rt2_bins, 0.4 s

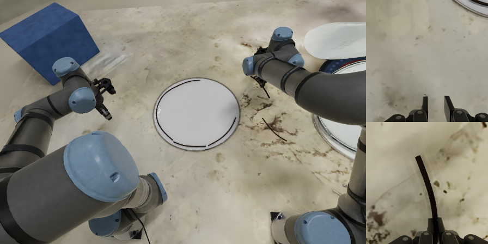R 703 -301 48, 0 0 -100, 39 -92 0, 8. L 415 463 171, 0 0 -100, -67 -74 0, 24. Camera -7 3 873, 49 12 -86, 7 -99 -10

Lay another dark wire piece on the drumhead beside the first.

0 91 191 132 128 129 98 255 128 128 128 128 128 128 186
